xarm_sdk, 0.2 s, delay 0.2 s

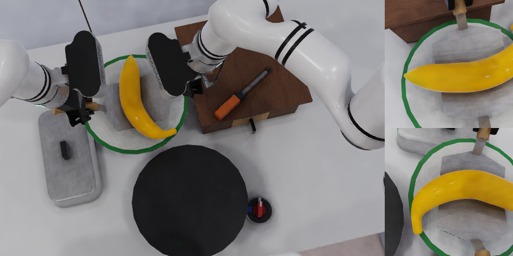R 488 -47 184, 19 24 -95, 96 14 23, 18. L 485 134 182, 16 -22 -96, -98 9 -18, 18. Camera 109 27 1024, 32 -8 -94, -25 -97 0
right.set_servo_cartesian([487.7, -46.7, 184.3, 166.6, -11.8, 100.9])
right.set_gripper_position(251)
left.set_servo_cartesian([484.8, 134.5, 181.6, -169.3, -11.6, -97.2])
left.set_gripper_position(249)

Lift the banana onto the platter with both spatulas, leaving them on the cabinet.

right.set_servo_cartesian([487.4, -44.6, 163.6, 166.7, -11.9, 101.0])
right.set_gripper_position(0)
left.set_servo_cartesian([485.0, 134.1, 159.9, -169.4, -11.5, -97.3])
left.set_gripper_position(0)
